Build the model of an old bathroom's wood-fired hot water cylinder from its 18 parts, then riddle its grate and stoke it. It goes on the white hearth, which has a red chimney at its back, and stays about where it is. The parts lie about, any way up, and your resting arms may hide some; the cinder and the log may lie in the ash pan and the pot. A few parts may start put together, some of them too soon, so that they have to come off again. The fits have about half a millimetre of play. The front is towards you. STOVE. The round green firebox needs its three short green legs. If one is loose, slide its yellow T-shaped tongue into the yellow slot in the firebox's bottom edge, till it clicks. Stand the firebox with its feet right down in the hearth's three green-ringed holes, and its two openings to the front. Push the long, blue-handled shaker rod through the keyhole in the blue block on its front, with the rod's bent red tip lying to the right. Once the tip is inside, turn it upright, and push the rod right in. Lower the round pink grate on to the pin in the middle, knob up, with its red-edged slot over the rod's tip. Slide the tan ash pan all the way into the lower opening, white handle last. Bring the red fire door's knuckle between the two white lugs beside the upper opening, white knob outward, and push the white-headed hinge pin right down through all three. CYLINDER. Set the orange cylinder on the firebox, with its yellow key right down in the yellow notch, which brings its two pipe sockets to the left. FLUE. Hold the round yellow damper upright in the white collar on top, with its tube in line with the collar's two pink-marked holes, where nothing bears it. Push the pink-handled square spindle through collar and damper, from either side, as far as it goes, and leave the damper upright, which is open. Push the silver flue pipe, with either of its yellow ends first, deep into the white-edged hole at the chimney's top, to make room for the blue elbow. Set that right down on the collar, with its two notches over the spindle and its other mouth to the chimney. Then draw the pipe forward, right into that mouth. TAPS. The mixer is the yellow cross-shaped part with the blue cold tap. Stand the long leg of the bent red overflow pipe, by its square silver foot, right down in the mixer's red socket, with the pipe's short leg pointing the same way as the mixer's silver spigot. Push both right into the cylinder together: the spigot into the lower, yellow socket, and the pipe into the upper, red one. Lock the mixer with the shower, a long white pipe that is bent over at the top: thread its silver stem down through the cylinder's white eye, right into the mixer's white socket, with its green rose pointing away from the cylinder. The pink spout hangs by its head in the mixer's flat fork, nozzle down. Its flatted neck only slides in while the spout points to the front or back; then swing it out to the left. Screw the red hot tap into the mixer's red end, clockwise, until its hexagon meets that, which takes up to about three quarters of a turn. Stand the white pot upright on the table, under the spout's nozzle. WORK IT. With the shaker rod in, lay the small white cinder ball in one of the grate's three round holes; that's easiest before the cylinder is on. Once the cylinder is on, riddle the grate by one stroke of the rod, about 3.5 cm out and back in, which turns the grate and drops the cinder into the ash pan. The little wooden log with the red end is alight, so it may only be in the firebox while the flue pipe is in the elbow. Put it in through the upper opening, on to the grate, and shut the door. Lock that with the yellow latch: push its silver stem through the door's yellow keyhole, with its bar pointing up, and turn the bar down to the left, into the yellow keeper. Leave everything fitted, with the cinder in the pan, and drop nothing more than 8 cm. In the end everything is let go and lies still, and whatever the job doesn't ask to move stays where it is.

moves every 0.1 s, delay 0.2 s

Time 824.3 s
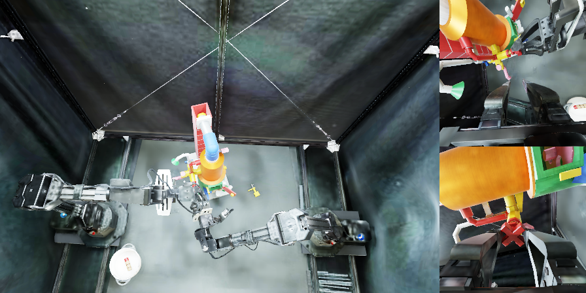C564 R485759334475501597529405509026 L469745327527589536503536407026

R499502502494501519500 L502501501
R499503503494501519500 L502501501
R499502503494501520500 L502501501
R499502503494501520500 L502501501
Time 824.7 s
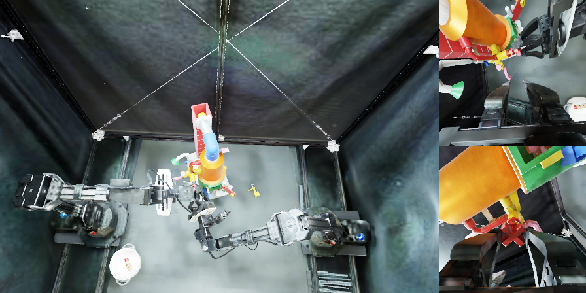C564 R485758334475501597549414514026 L469745327527589536503536407026

R498502503494500520500 L502500501
R499502503494501520500 L502501501
R499502503494501520500 L502501501
R499502503494501521500 L502501501
